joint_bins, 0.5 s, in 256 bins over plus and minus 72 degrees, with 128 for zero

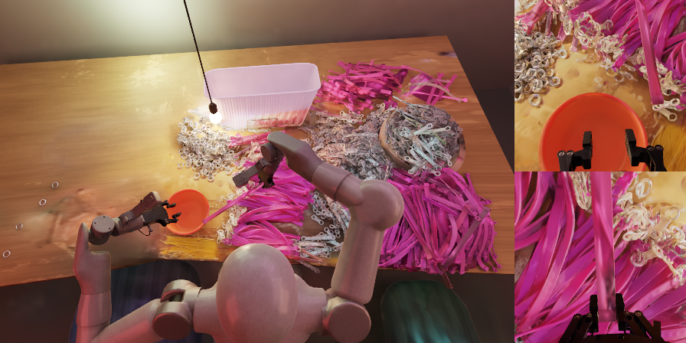R joints 116 13 -126 -74 50 9 68, 441 -2 165, -11 15 -98, 82 57 0, 17. L joints 44 59 -57 -118 -34 35 -74, 308 324 209, 45 -61 -66, -81 -58 -1, 35. Camera 55 3 1198, 39 2 -92, 3 -100 -1

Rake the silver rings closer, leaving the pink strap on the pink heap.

126 124 130 132 133 137 125 0 139 135 124 127 121 121 131 127
